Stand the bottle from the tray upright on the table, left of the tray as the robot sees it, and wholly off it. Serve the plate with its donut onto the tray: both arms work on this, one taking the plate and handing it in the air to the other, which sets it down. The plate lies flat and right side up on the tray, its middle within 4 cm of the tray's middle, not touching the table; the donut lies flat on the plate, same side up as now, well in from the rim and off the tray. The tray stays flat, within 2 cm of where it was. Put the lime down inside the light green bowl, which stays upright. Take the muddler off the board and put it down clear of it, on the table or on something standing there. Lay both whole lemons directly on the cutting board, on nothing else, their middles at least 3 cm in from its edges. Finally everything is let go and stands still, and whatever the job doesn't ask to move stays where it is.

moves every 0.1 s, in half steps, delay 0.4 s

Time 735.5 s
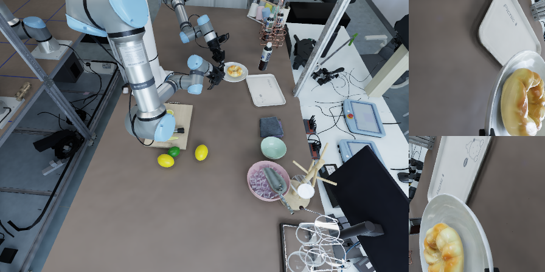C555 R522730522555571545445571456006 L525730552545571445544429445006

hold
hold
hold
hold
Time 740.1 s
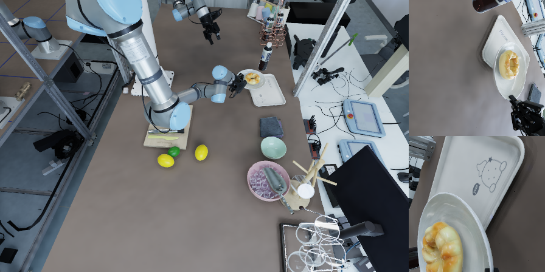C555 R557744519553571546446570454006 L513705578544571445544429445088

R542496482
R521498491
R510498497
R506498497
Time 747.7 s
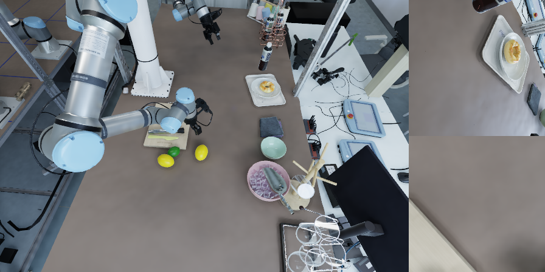C555 R474740423506599514566507425082 L513705578544571445544429445088

R413484391479452509500
R438486420485464508500
R460490449491476505500
R476494471494486503500
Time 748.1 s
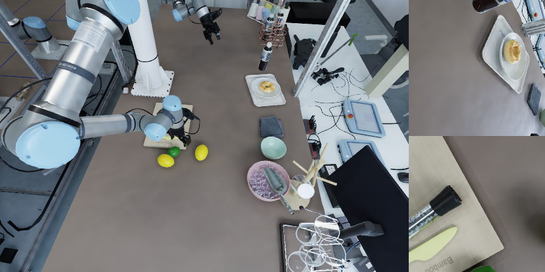C555 R457741402501600501585500447082 L513705578544571445544429445088

R488498486498492502500
R493498495
hold
hold
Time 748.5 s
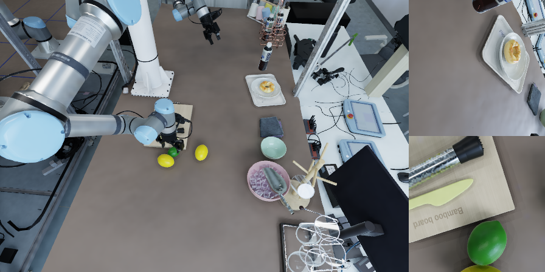C555 R448739391498600494592500462082 L513705578544571445544429445088

hold
hold
hold
hold
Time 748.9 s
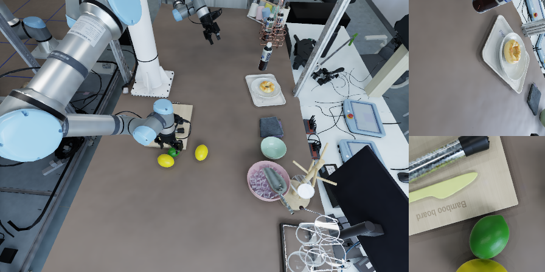C555 R447739390497600494593500464082 L513705578544571445544429445088

R503510506
R506522511
R506532515
R509540519
R509544521
R509540521
R509542519
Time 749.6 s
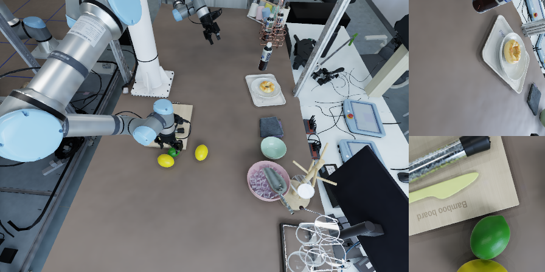C555 R447740391497600494593500464082 L513705578544571445544429445088

R507544519
R507546517
R507548517
R507548517
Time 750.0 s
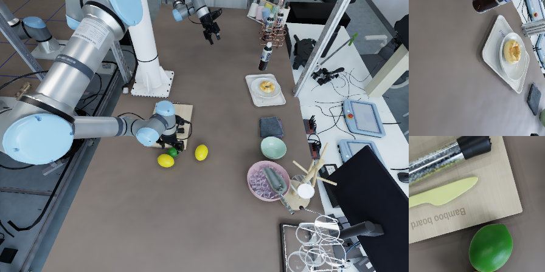C555 R448744393497600494593500464082 L513705578544571445544429445088

R506544515
R504540514
R504534512
R503524508500500500460
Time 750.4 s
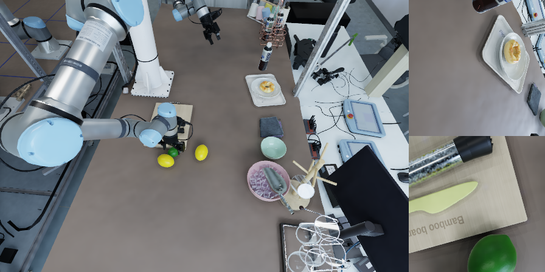C555 R449750395497600494593500464082 L513705578544571445544429445088

R503514506500500500460
R501506504500500500460
hold
R500500502498500500460
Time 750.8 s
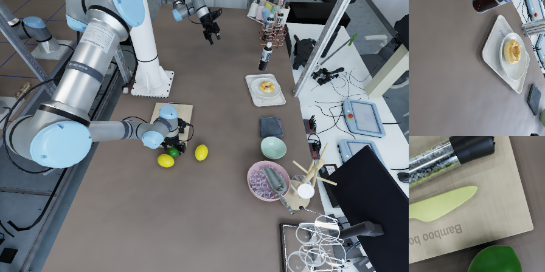C555 R450754396497600494593500464082 L513705578544571445544429445088

R500500500498500500460
R522466501500504500460
R543434502500508498460
R579412502502514498490
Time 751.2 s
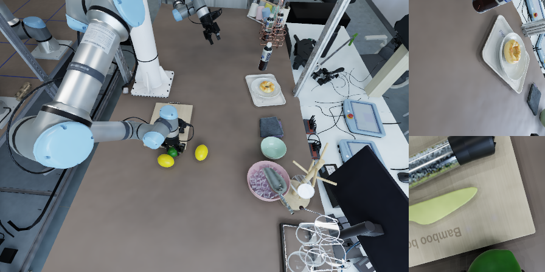C555 R450755397497600494593500464060 L513705578544571445544429445088

R607400502502518498490
R628398503504522497490
R640396504504524497490
R646396503504524497490
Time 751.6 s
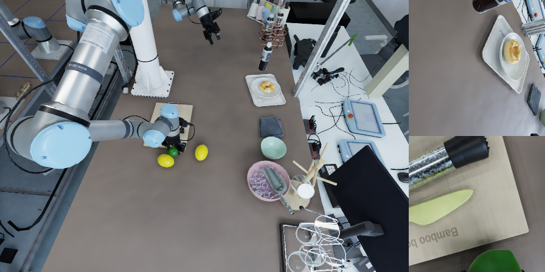C555 R452752397497600493593500463060 L513705578544571445544429445088

R650396502504524497490
R650396502504524497490
R652396502504526497490
R652398502504526497490
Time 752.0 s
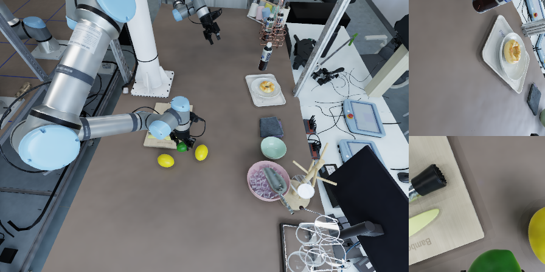C555 R466740397498600494589499455060 L513705578544571445544429445088

R652398502504526497490
R652398502502526498490
R652398502502526500490
R615422501502520500490
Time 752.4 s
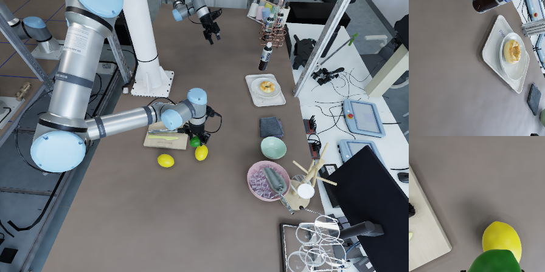C555 R484728398498600496584499446060 L513705578544571445544429445088

R579446500502512500490
R544470500502508500490
R522484499
R512494498
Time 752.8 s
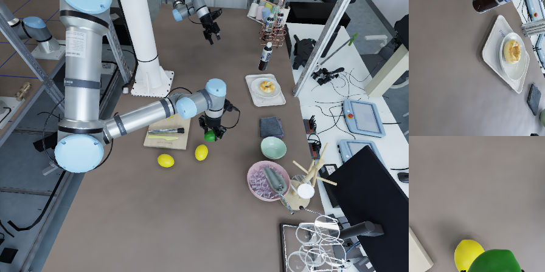C555 R502716398499600497578499438060 L513705578544571445544429445088

R506498499
hold
hold
hold
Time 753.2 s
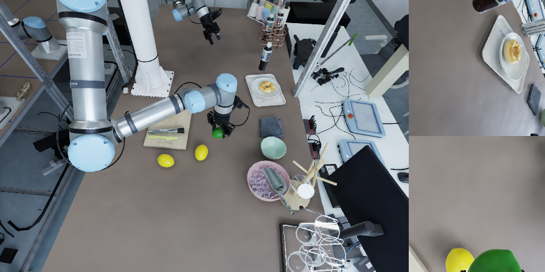C555 R509711398499600498576500434060 L513705578544571445544429445088

hold
hold
R504504499
R522514497
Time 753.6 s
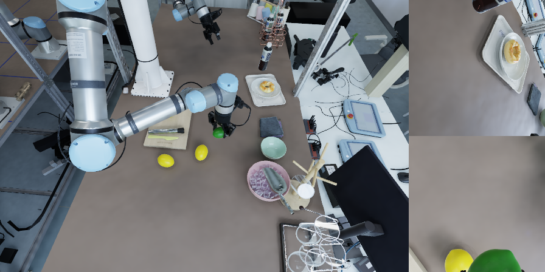C555 R510711398499600498575500434060 L513705578544571445544429445088

R550530495500502500490
R584546494500504500490
R618562493500506500490
R648574492500508498490
R673582493502510498490
R691584496502512498490
R702582499502512498490
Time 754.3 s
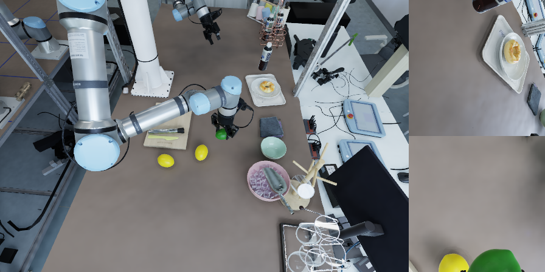C555 R515714397499600498575500433060 L513705578544571445544429445088

R706578502502514500490
R705568504502514500490
R697558507502514500490
R685546509502512498490
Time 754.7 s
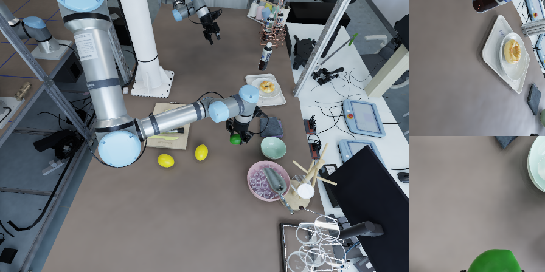C555 R535724396499600498572500430060 L513705578544571445544429445088

R667534512502512498490
R647524513502510498490
R625514512502510500490
R599508512500508500490
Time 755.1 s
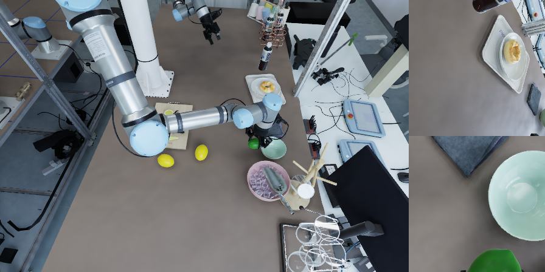C555 R559733397499600499568500426060 L513705578544571445544429445088

R570502510
R546500507
R527498504
R514498502
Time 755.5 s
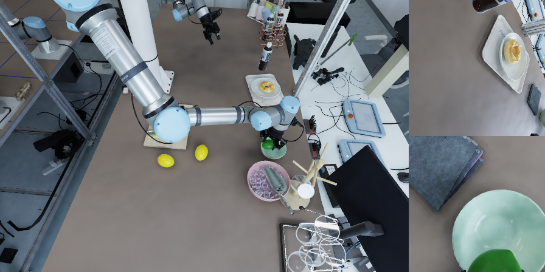C555 R577737398500600500564500423060 L513705578544571445544429445088

R508496501
R504496501
R504496499
R502498500
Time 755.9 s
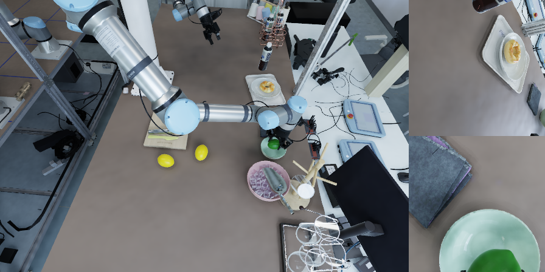C555 R584737399499600500563500422060 L513705578544571445544429445088

hold
hold
hold
R500512502
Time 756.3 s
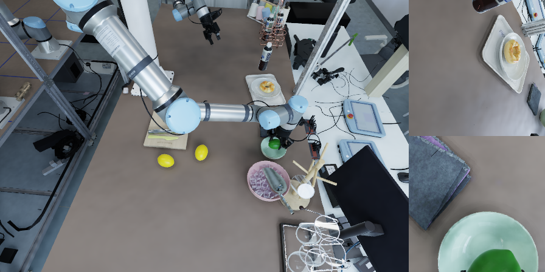C555 R585737399500600500563500422060 L513705578544571445544429445088

R501524504
R501536506
R499546510
R500550512
R499540510
R499542508
R499542506
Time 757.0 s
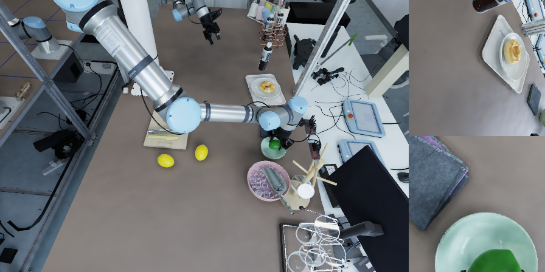C555 R585739399500600499563500422060 L513705578544571445544429445088

R497546507
R497550505
R497552505
R499542504
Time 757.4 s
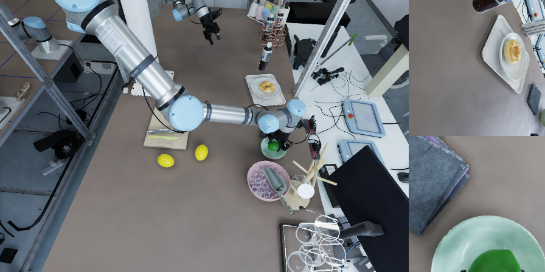C555 R585744399500600499563500422060 L513705578544571445544429445088

R499530504500500500514
R499520504500500500510
R499512504500500500510
R497508505500500500510
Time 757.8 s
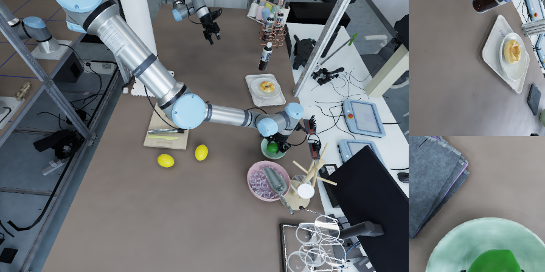C555 R585749400500600499563500422060 L513705578544571445544429445088

R497506505500500500510
R497504505
R498502502
hold
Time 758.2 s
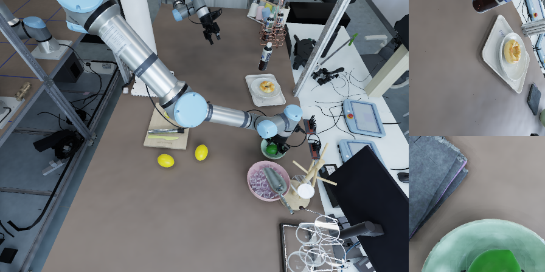C555 R585752400500600499563500422066 L513705578544571445544429445088

hold
hold
hold
hold
